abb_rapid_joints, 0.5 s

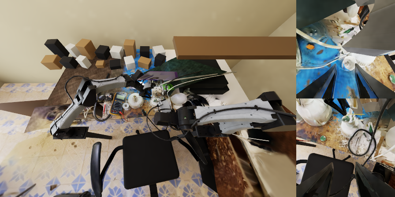R joints 86 99 70 -46 26 59, 97 -133 102, 45 21 -87, 41 -91 -1, 47. L joints -52 154 127 -30 43 26, 282 -64 26, -30 -74 -60, -95 16 27, 40. Camera -68 -34 657, 45 -2 -89, -1 -100 1
T_ROB_R: MoveAbsJ [86.3,98.9,69.7,-45.6,25.8,58.6], vmax, fine, tool0;
T_ROB_R: g_MoveTo 46.8;
T_ROB_L: MoveAbsJ [-52.3,153.6,127.4,-30.3,43.3,26.4], vmax, fine, tool0;
T_ROB_L: g_MoveTo 40.4;

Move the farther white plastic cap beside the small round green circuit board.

T_ROB_R: g_MoveTo 47.3;
T_ROB_L: MoveAbsJ [-52.7,154.3,129.3,-30.9,44.2,26.5], vmax, fine, tool0;
T_ROB_L: g_MoveTo 41.0;
